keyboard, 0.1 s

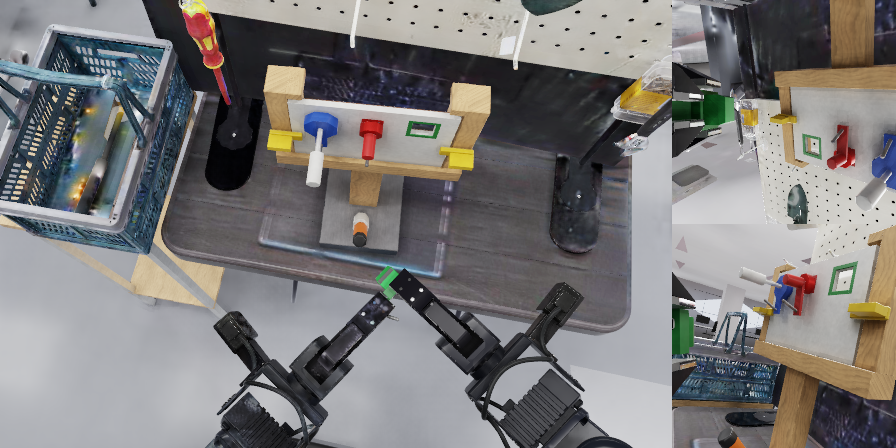R 82 655 152, -71 -4 70, 12 97 18, 38. L 52 662 125, 70 -22 68, -12 -97 -19, 14. Camera 857, 0 94 33, 100 0 0

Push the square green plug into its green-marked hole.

R> x17 L> x14
